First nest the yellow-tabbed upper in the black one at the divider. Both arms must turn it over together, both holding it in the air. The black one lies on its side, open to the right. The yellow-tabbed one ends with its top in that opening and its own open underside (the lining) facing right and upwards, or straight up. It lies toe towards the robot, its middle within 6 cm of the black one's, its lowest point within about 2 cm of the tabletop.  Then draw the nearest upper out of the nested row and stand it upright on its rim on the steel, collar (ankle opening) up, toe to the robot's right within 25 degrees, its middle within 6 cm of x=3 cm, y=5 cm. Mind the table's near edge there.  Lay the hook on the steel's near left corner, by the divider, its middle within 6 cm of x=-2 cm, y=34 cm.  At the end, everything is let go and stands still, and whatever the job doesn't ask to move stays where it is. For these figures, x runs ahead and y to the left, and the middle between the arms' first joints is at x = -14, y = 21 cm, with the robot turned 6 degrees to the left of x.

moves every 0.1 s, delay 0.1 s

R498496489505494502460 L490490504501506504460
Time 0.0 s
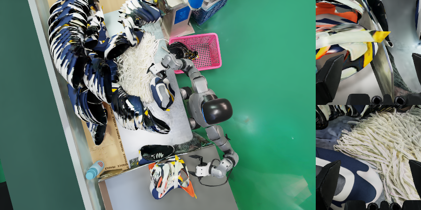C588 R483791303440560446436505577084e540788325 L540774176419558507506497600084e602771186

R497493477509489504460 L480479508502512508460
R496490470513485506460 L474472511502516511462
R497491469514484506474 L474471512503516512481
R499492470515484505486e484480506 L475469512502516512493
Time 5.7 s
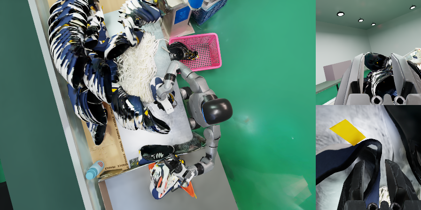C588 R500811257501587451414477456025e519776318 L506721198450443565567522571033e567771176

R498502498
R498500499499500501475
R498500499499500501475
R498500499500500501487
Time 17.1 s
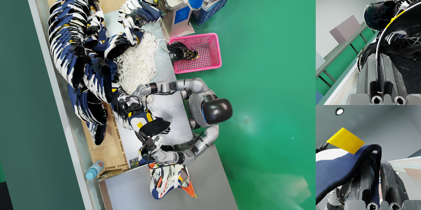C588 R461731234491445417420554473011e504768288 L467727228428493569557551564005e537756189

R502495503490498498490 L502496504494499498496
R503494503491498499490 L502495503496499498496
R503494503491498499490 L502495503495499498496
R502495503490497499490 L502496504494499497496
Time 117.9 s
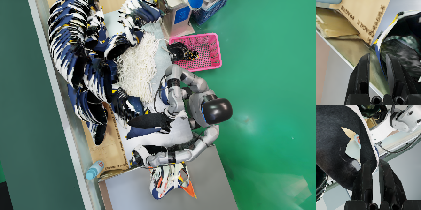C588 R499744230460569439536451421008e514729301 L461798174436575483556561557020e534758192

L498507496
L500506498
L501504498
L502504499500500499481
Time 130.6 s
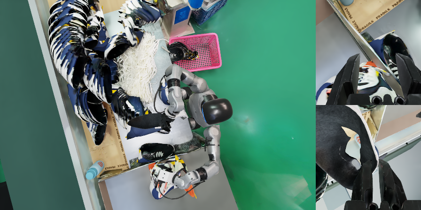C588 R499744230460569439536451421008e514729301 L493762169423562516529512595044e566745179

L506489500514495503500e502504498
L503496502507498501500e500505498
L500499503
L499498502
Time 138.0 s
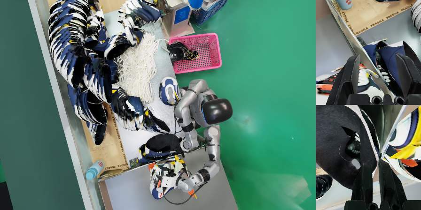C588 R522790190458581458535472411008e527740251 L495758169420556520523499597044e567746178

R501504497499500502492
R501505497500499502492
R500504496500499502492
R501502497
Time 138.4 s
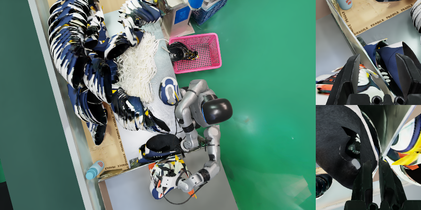C588 R522792190456580459535474410008e528741250 L495758169420556520523499597044e567746178

R501503497500499502492
R501504497500499502492
R500504497500499503492
R499503497
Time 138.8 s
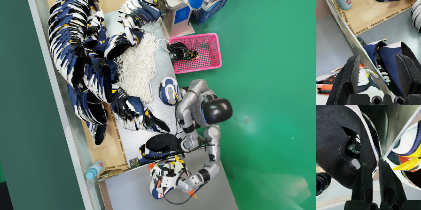C588 R521794190454579459537476410008e529742249 L495758169420556520523499597044e567746178

R499504497500499502492
R499505498501499502492
R499505498502499503492
R499503498
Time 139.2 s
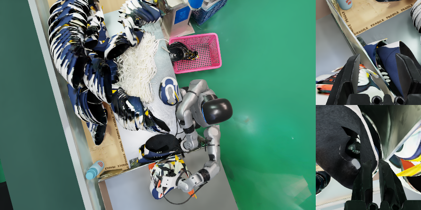C588 R521796189452578460538478410008e530743248 L495758169420556520523499597044e567746178

R499503498501499502492
R498503499501498502492
R498505499502498503492
R499503499
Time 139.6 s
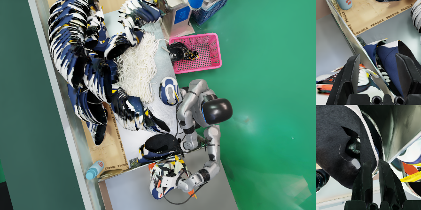C588 R520797189450577461540481410008e531744247 L495758169420556520523499597044e567746178

R499503497502499502492
R498504497503499501492
R497503497504499501492
R497504498505499501492
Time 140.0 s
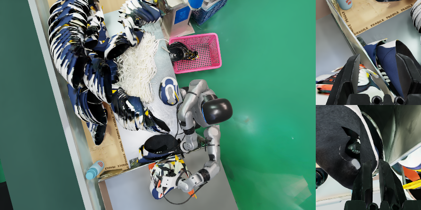C588 R519799188449577463542485410008e532746246 L495758169420556520523499597044e567746178

R497505498506499502492
R498504499505499502492
R500500500500500500492
R500500500500500500492
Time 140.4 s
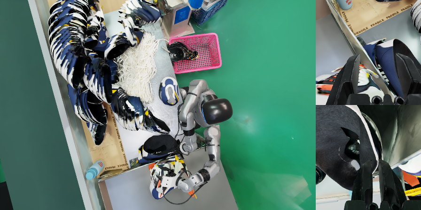C588 R518800187447578466543490410008e534748245 L495758169420556520523499597044e567746178

hold
R501500498
hold
hold
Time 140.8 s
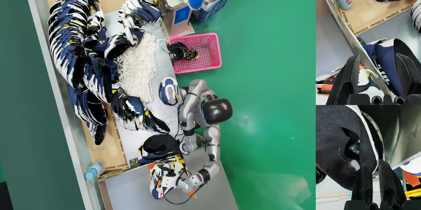C588 R518800188447578466543490410008e534748245 L495758169420556520523499597044e567746178

hold
R501500499500500500514
R501500499500500500508
R501499500500500500505
hold
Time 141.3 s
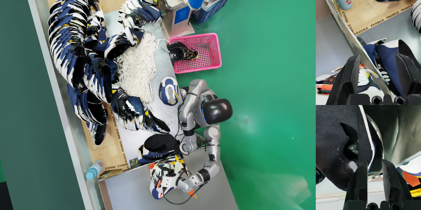C588 R518800187447578466543490410017e534748245 L495758169420556520523499597044e567746178

hold
hold
R504495502
R508490505
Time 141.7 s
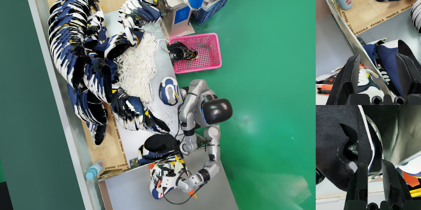C588 R519800187447578466543490410016e534747245 L495758169420556520523499597044e567746178

R511487508
R513487510
R509484514
R505481517
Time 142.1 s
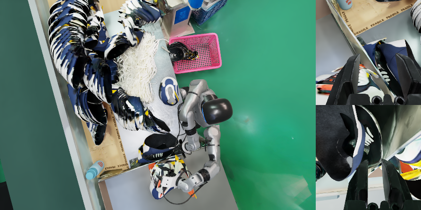C588 R521794190446577465543490410016e533742247 L495758169420556520523499597044e567746178

R498477525501500497500
R493475530502500497500
R489477533503500496528
R489482531504500495528
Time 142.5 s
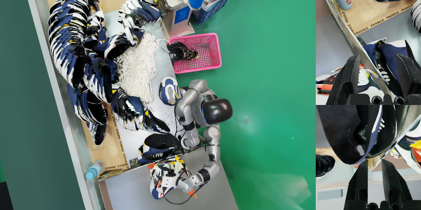C588 R517784198447577466541489410022e527734254 L495758169420556520523499597044e567746178

R489486530505500495516
R488488530505500494500
R486487530505500494500e483495530
R486487530505500494500
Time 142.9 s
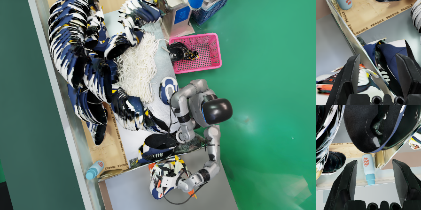C588 R510777209449581470538490408043e521728265 L495758169420556520523499597044e567746178

R493492519503499496500
R492491519503499497500
R489490524503500496500
R484486530503501495500
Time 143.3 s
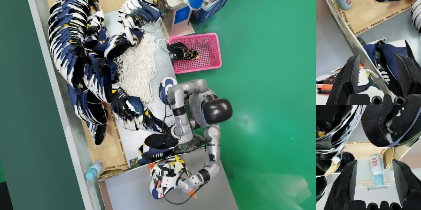C588 R504772218452584474535491407043e517727274 L495758169420556520523499597044e567746178

R493493519503499495500
R492496519502499495500
R488495524501501495500
R483493531501502495500e500498528
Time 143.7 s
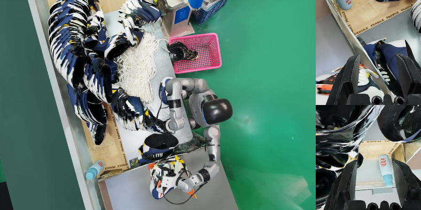C588 R498769226455586477533491406043e515726282 L495758169420556520523499597044e567746178

R492497519501500497500e502497516
R492500520501500496500
R490501525500501496500
R486501533501502495500
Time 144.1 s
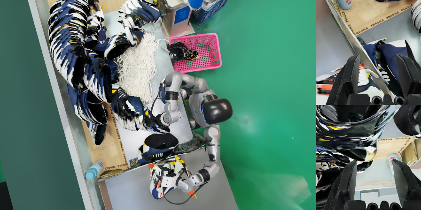C588 R492767236457587478529491405043e515726291 L495758169420556520523499597044e567746178

R493502521501500496500
R495504521501500497500
R493505527500501496500
R491506535500502495500
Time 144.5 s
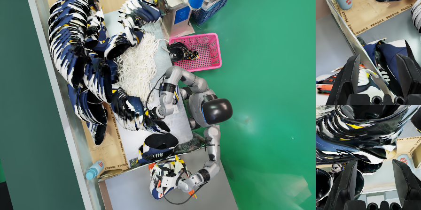C588 R487767246459589480524490403043e515728299 L495758169420556520523499597044e567746178

R496505521501500497500
R495503521500501498500
R493504526499502498500
R490505534499503497500
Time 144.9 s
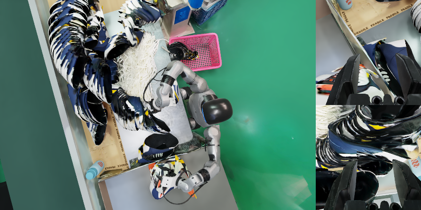C588 R484769257461590482519489403043e516730306 L495758169420556520523499597044e567746178

R494504520
R495504521500500498500
R495504527499502498500
R493505535498504498500
